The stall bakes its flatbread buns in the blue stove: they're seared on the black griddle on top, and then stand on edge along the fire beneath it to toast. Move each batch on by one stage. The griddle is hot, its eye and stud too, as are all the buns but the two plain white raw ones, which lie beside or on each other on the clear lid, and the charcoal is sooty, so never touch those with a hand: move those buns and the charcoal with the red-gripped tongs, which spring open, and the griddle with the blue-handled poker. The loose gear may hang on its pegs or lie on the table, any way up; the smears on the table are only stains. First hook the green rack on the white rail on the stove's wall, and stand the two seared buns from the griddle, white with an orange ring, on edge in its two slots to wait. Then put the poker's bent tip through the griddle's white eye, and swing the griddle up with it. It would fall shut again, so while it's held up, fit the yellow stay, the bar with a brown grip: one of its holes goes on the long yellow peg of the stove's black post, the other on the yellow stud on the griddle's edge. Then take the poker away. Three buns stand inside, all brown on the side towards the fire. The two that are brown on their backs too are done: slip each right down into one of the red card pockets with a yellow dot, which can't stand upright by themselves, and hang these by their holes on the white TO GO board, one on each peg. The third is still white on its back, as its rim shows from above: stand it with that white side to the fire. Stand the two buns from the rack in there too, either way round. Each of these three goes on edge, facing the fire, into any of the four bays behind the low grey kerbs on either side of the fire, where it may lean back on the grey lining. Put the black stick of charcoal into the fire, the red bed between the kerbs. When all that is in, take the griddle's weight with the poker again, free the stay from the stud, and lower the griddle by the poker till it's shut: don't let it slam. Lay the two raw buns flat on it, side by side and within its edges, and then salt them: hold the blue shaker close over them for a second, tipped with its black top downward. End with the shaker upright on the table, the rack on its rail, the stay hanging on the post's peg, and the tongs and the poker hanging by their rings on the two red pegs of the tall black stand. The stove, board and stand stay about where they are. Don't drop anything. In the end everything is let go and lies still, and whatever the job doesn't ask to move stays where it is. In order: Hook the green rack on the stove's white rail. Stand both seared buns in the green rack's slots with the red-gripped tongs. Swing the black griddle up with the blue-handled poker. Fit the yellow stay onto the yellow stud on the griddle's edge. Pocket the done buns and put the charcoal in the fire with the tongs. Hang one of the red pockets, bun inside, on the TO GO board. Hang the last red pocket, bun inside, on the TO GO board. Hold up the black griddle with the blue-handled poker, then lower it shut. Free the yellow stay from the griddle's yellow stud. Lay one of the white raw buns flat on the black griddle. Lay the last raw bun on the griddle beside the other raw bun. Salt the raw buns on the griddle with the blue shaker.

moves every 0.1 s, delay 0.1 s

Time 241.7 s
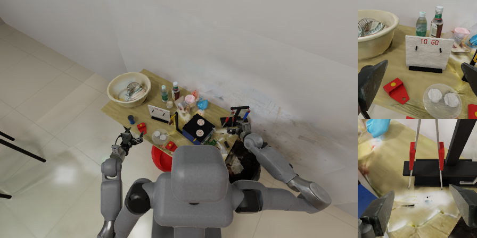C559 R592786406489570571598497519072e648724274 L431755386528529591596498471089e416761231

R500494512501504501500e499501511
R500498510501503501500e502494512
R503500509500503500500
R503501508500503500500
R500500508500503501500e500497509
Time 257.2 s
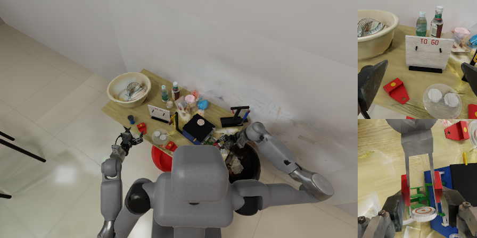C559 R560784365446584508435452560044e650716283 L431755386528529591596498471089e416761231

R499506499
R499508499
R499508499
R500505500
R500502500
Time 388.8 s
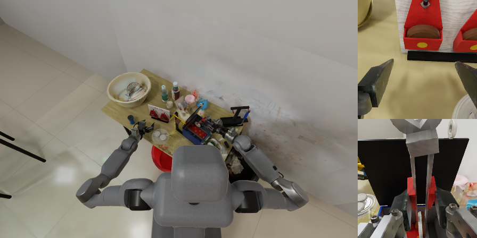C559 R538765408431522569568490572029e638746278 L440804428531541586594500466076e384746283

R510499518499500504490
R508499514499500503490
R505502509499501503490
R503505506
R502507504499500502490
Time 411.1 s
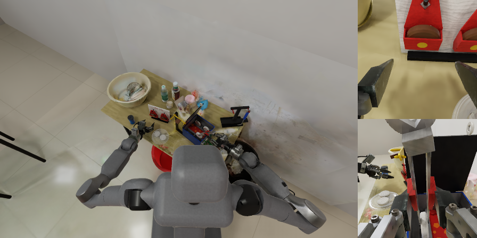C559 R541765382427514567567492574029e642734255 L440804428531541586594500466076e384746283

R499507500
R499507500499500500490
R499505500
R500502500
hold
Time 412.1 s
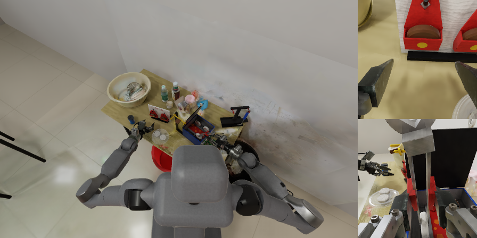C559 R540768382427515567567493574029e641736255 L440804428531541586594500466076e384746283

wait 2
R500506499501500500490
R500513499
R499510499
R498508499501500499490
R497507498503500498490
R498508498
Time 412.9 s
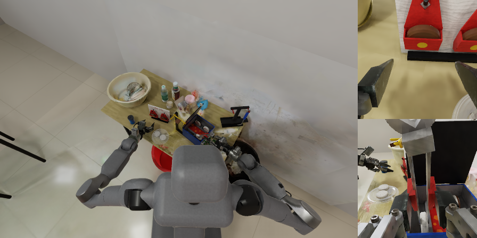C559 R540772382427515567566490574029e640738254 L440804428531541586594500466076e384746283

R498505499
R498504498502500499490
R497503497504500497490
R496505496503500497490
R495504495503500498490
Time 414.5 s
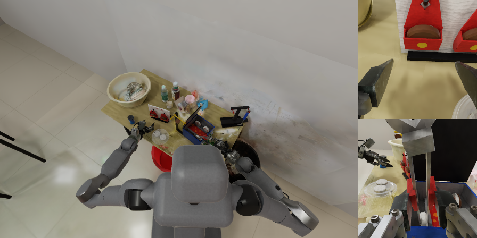C559 R538776380428514568566482573029e638740252 L440804428531541586594500466076e384746283

R500500500500500500506
hold
hold
hold
hold
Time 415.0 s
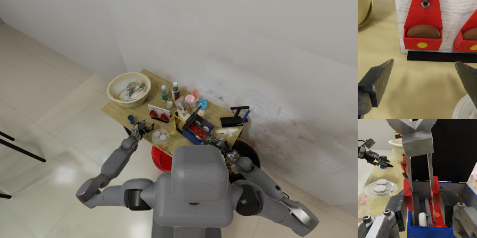C559 R538776379428514568566482573038e638740252 L440804428531541586594500466076e384746283

R499493499500500500506
R498485498
R498478499
R500475500
R506476499500502499500
R511478498499504500500
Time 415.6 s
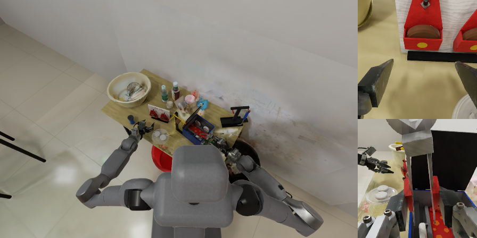C559 R538767379429514569567482573037e640736252 L440804428531541586594500466076e384746283

R522489494498506501500
R532498492497508501500
R530504493496507500500
R530506495496508500500
R534508497496509501500
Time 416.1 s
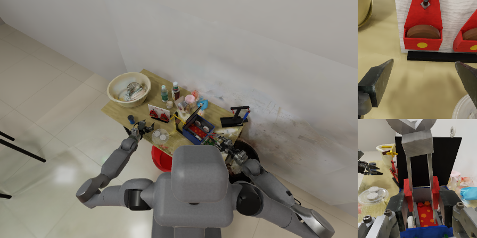C559 R550763377437516576574486565037e641727242 L440804428531541586594500466076e384746283

R536510497495509501500
R536513501494510500500
R537515504494510500500
R535514505494510500500
R535515504494509499500
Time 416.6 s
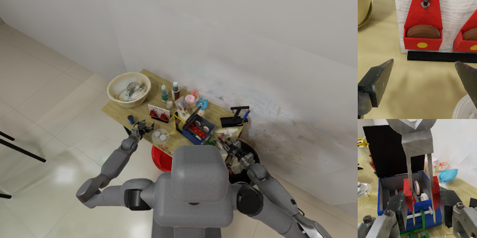C559 R567769377449522583584493553037e636725232 L440804428531541586594500466076e384746283

R535516503494509499500
R535517503494509499500
R530518503495507499500
R525517502496506499500
R521516501496505499500
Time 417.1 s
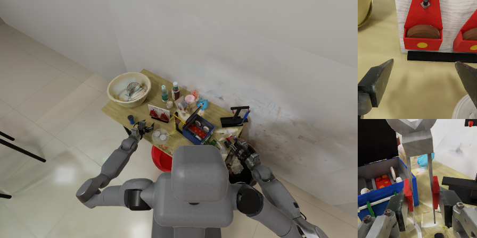C559 R582776378461531587591497542037e634724228 L440804428531541586594500466076e384746283

R516513501497504499500
R512509501498503499500
R507509500
R504510500
R504510500499501499500
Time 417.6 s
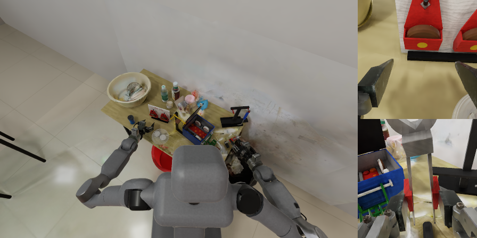C559 R588781378465534587593497538037e634724228 L440804428531541586594500466076e384746283

R503509500
R502508500499501500500
R503508500
R502506501499501500500
R502504501
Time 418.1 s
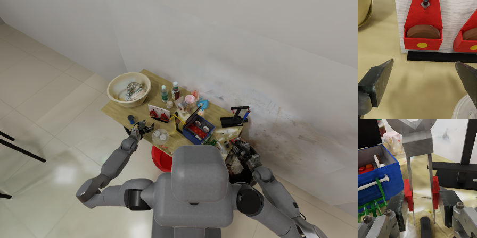C559 R589785378467535588593498536037e634725229 L440804428531541586594500466076e384746283

R500502500
hold
hold
R500507500500500500514
R500512500500500500506
R501513500
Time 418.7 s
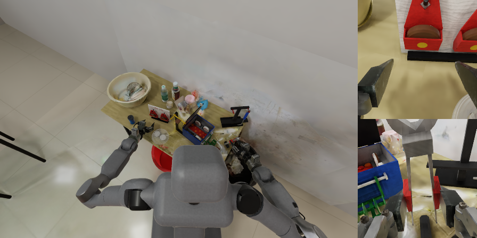C559 R589787378467535588593498536043e634726229 L440804428531541586594500466076e384746283

R501507501
R500505501
R500506501
R500508500
R501508500
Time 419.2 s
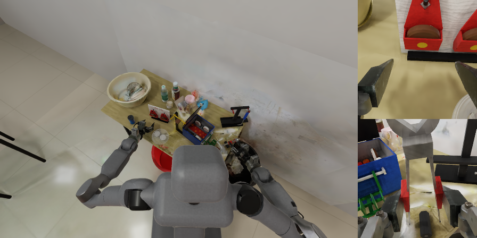C559 R589791379467535588593498536046e634727231 L440804428531541586594500466076e384746283

R500507500
R500505500
R500502501
hold
hold
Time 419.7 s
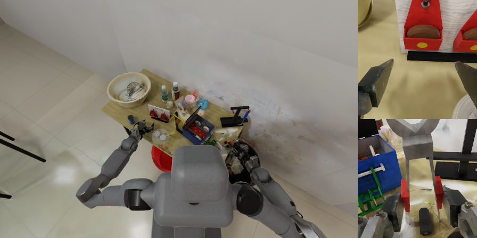C559 R589793379467535588593498536046e634728231 L440804428531541586594500466076e384746283

hold
hold
R501500500500500500478
R500500500500500500478
R500500500500500500483
R500500500500500500492
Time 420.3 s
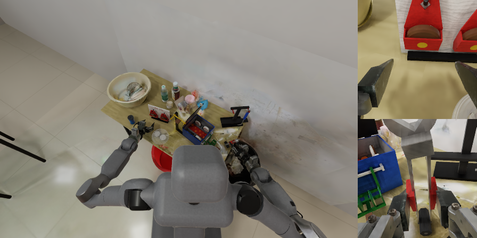C559 R590793379467535588593498536032e634728231 L440804428531541586594500466076e384746283

R500500500500500500492
R500500500500500500492
R500494500
R500488500
R495479502501498500490
R490475505501496500490
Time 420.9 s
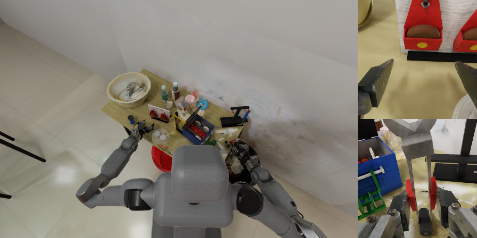C559 R590790379467536588593498536032e635727231 L440804428531541586594500466076e384746283

R481467511500494500490
R474461515500493500490
R467454519502491500490
R465454520502489500490
R463457522501488499490
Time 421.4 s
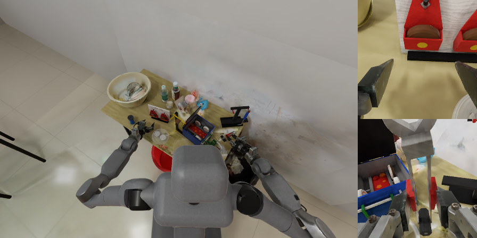C559 R579774385457536583589499546032e640724239 L440804428531541586594500466076e384746283

R461460524501487499490
R462470522502487500490
R467483519501489499490
R469490516500490499490
R468497514500491499490
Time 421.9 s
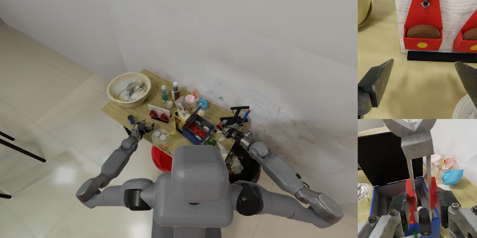C559 R560759396441535573578499563032e649712263 L440804428531541586594500466076e384746283

R468508512500493498490
R468521508498492495490
R477518501497494497490
R482515502499496498490
R481514505
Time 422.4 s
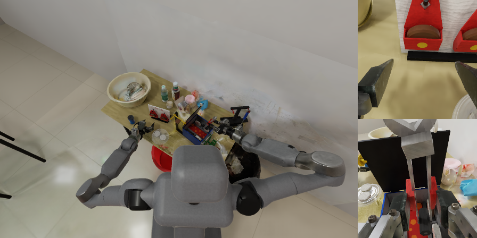C559 R547761401434535567571498571032e646680297 L440804428531541586594500466076e384746283

R479516504499497500490
R483514502499497500490
R489510503
R492508502500498500490
R494508501
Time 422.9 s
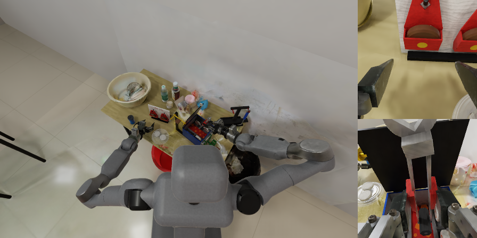C559 R539767403432536564568497573032e641678310 L440804428531541586594500466076e384746283

R496508501
R496508501
R496507501
R496507501500499500490
R496506501
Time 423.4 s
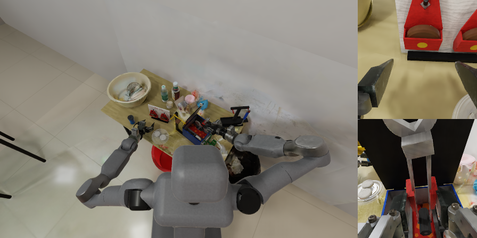C559 R538771404432536564567498574032e639679315 L440804428531541586594500466076e384746283

R498503500e501505501
Re502505498
hold
hold
hold
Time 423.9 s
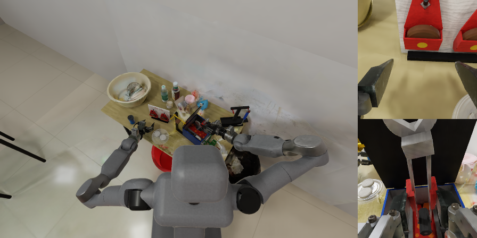C559 R537772404431536563567497574032e639681316 L440804428531541586594500466076e384746283

R500506500
R500512500
R500515500
R499513500
R499510500499500501490e501511502
R499506500e504510498
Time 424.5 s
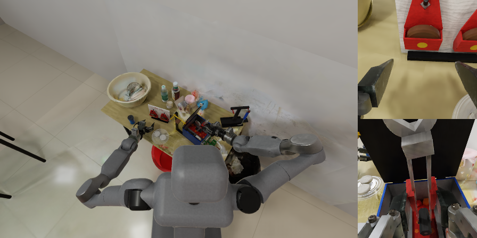C559 R537777404431536563567498574032e638683319 L440804428531541586594500466076e384746283

R501505501
R500506501
R500507500
R499508500
R499505500e503508498
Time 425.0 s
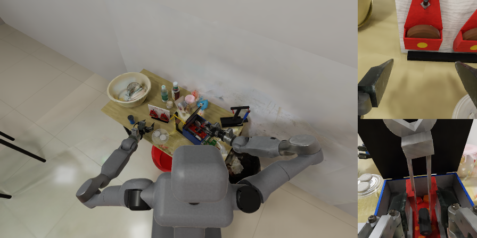C559 R537781404431536563567499574032e638686319 L440804428531541586594500466076e384746283

Re504507496
hold
hold
hold
hold
R500500500500500500514
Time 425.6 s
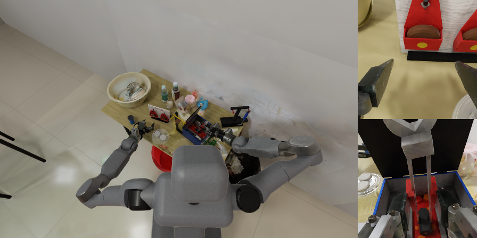C559 R537782404431536563567499574032e639688319 L440804428531541586594500466076e384746283

R500500500500500500506
hold
hold
hold
hold
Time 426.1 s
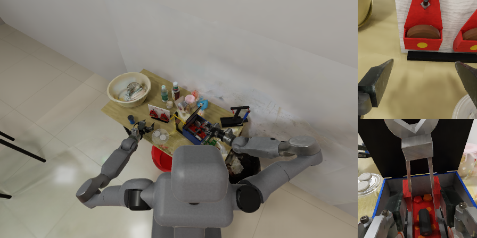C559 R537782404431536563567499574040e639688318 L440804428531541586594500466076e384746283

R500495500
R500489500
R500483501
R500481501
R504477500499502499500
R507473500498504499500
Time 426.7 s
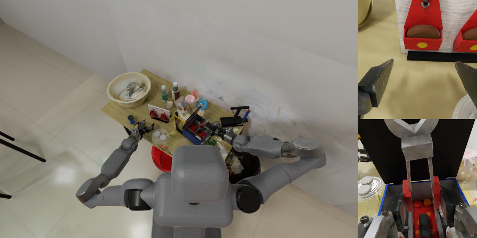C559 R537776404431537563567499574040e641686313 L440804428531541586594500466076e384746283

R519466502496509498500
R531464503493512497500
R534468504494512497500
R533475505495511498500
R533482503495510498500e511518463
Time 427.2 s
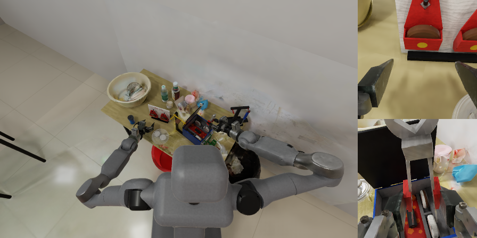C559 R550764404445548568579502562040e648685294 L440804428531541586594500466076e384746283

R534488503496510498500e509522466
R535492503496511498500
R536496502495510497500
R521495502497506499500
R521501503497507499500
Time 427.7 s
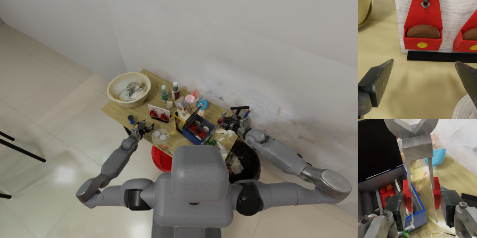C559 R567761404460558571588503547040e651694280 L440804428531541586594500466076e384746283

R528512502495509497500
R532515502495510497500
R529521502494510497500
R526527502494511497500
R524530501494510497500
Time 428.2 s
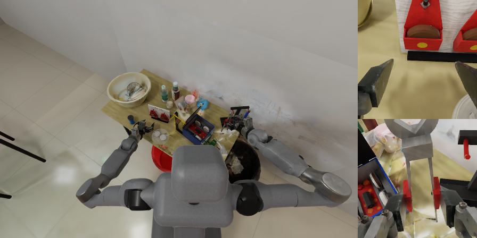C559 R581768405474565571595503532040e651695279 L440804428531541586594500466076e384746283

R513520499496506498500
R512519501496506498500
R512521503495506498500
R514523503495506497500
R512519503496505497500
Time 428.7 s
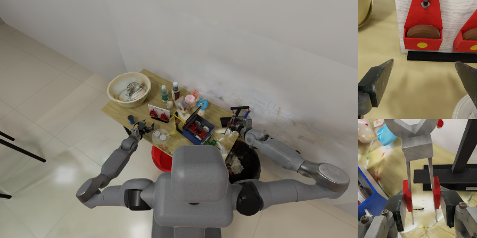C559 R589779406485572568598502519040e650689286 L440804428531541586594500466076e384746283

R508514501497504498500
R506510504498503498500
R504507506499503499500
R503506507499502499500
R503506506498502499500
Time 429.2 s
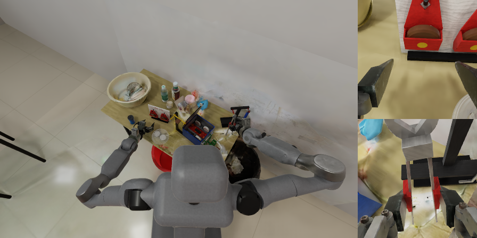C559 R592785408491575566599500513040e648685294 L440804428531541586594500466076e384746283

R503505506499502499500
R503504507499502499500
R502504505499502499500
R502501504
hold
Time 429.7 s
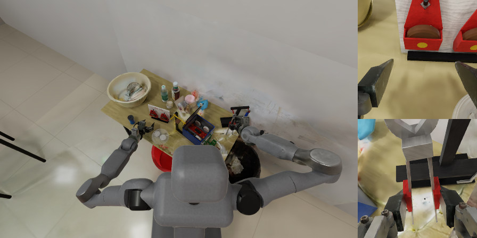C559 R593787410494576564600499509040e646682299 L440804428531541586594500466076e384746283

hold
hold
R500499503
R499499505499501500500
R499499508
R499499510
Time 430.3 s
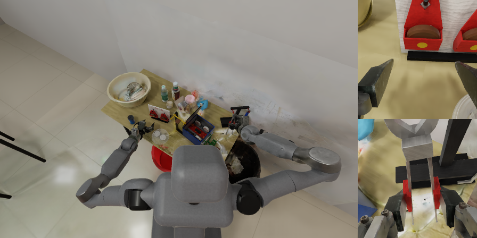C559 R593787411495577564600500508040e645682301 L440804428531541586594500466076e384746283

R499502510501500500500
R498503510
R499504509502500500500
R499504510504500500500
R499504505
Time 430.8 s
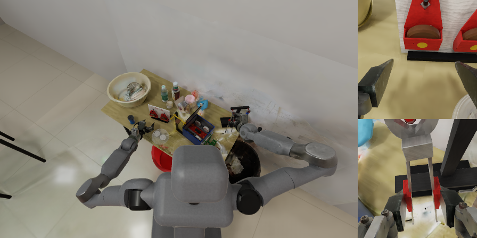C559 R593788416495575566600499508040e644681306 L440804428531541586594500466076e384746283

R498503503503500500500
R498501507505500500500
R499502505503499500500
R499502505503499500500
R499501507505500501500
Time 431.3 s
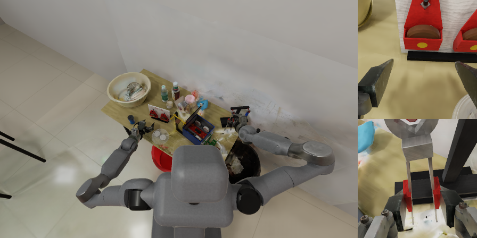C559 R593789419495570571600499508040e643682308 L440804428531541586594500466076e384746283

R499503505504500501500
R499503502
hold
hold
hold
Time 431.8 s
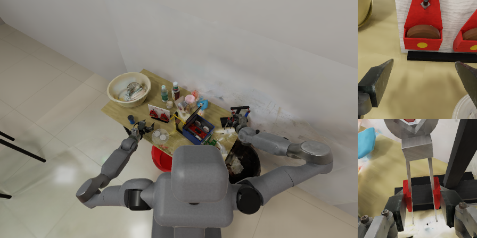C559 R593789421494567574600499508040e643683309 L440804428531541586594500466076e384746283

hold
R500500501500500500531
R500499501500500500531
R500500500500500500523
R500501499500500500507
hold
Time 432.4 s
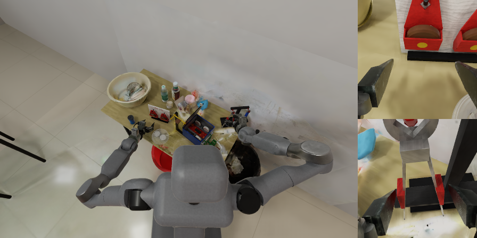C559 R593789421494567574600499508069e643683309 L440804428531541586594500466076e384746283

hold
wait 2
R500498496
R501495493
R502491489
R502489488
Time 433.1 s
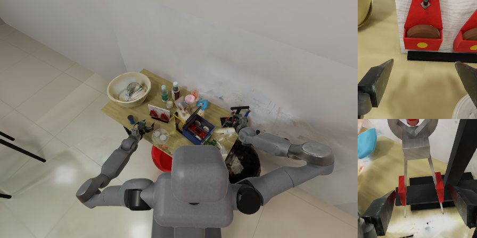C559 R593788419494567574600499508070e644683306 L440804428531541586594500466076e384746283

R505485484
R509481481500501500500
R522484490501503501500
R530489500501503501500
R538494503501503501500
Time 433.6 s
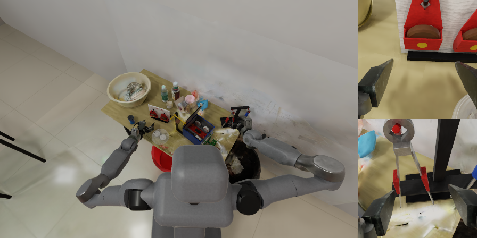C559 R598781413495567574600499507070e649687292 L440804428531541586594500466076e384746283

R538495505
R535497506500501500500
R529497506
R523497505
R518499503
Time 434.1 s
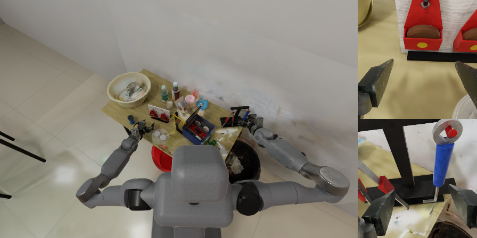C559 R614780415496567575600499506070e651693282 L440804428531541586594500466076e384746283

R512502505499500500500
R508504506
R506505506
R505506505
R504506505
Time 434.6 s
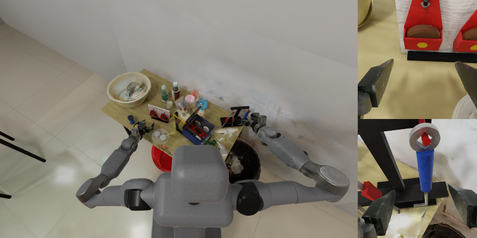C559 R619781418496567574600499506070e651692283 L440804428531541586594500466076e384746283

R504505505
R504505504499499500500
R503503502
R502501501
hold
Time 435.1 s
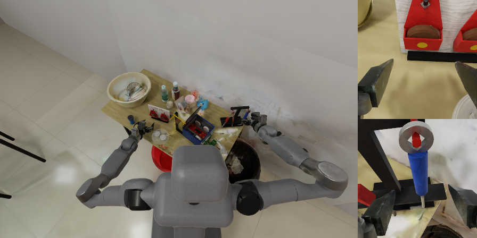C559 R620782420495567574600499507070e650690287 L440804428531541586594500466076e384746283

hold
hold
R499506505500500500473
R499509510501501500473
R499510510500500500479
R500506505500500499492
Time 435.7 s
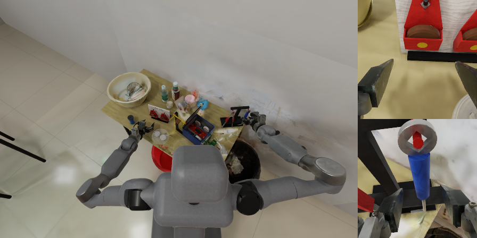C559 R620784422495567574600499507047e649688291 L440804428531541586594500466076e384746283

R501504506
R499504506
R499504506
R499504506
R500504507
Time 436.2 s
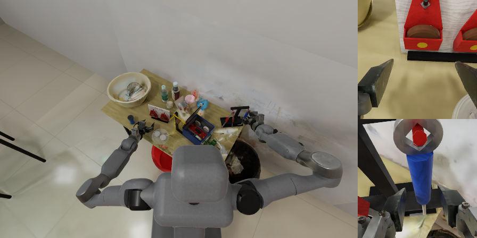C559 R620787425496567574600499506043e648686296 L440804428531541586594500466076e384746283

R500504506
R500502504
hold
R499499501
R499499501
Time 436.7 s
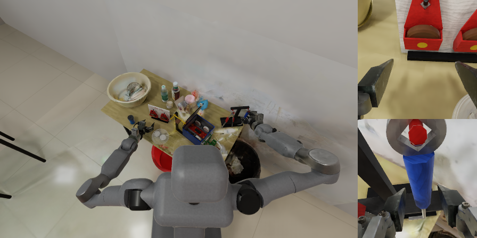C559 R620789426496567574600498507043e647685299 L440804428531541586594500466076e384746283

R499499501
R499498501
R499498501
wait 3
R500499501500500501465
R500499501500500501465
R501500500500500500474
R501500500500500500491
R501500500500500500491
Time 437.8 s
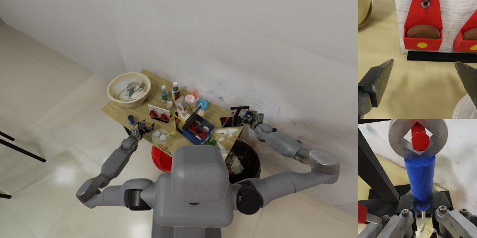C559 R619788427496567574600499507018e647685299 L440804428531541586594500466076e384746283

R501500500500500500491
R501499493495500499490
R502498486491499499490
R501495484491499500490
R502495484491500500490
R501493485493500500490
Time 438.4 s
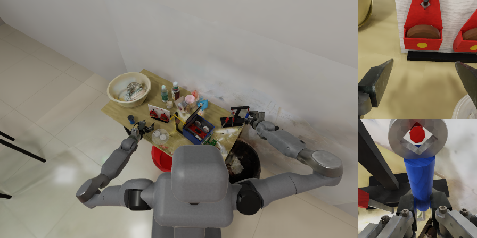C559 R620788421495575566600499508018e648684296 L440804428531541586594500466076e384746283

R502492485495500499490
R497492481499498500490
R491490479502495500490
R479488481502493501490
R470484487503492502490
